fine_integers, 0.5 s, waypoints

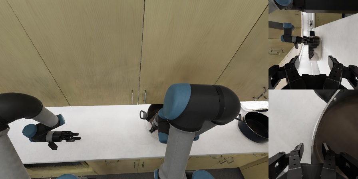R 384 -157 113, 11 11 -99, 70 -72 0, 41. L 325 395 142, 1 -100 -8, 0 8 -100, 63. Camera -61 19 1074, 67 -3 -75, -2 -100 2
38393,-15657,11316,-28503,-11613,-2190,4064,32477,39495,14224,-86,23088,-21278,6294

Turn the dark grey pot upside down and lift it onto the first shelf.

38395,-15657,11243,-28564,-11465,-2183,0,32484,39499,14225,-96,23093,-21279,6315
